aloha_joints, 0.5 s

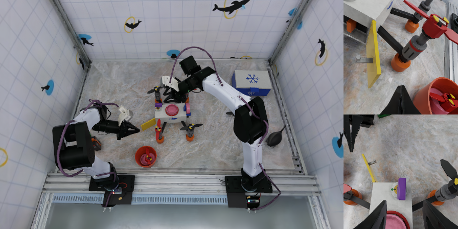R joints 34 117 103 -45 -43 -49, 348 63 186, -5 77 -64, 100 8 2, 37. L joints 10 88 44 -57 60 73, 218 197 106, 7 -87 -49, -85 -31 43, 0. Camera -172 14 950, 49 2 -87, 1 -100 -2
[0.175, 1.530, 0.760, -1.000, 1.044, 1.281, 0.00, 0.586, 2.038, 1.792, -0.778, -0.753, -0.857, 0.40]

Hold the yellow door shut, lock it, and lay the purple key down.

[0.175, 1.530, 0.760, -1.002, 1.043, 1.281, 0.01, 0.631, 2.091, 1.892, -0.900, -0.640, -0.845, 0.40]
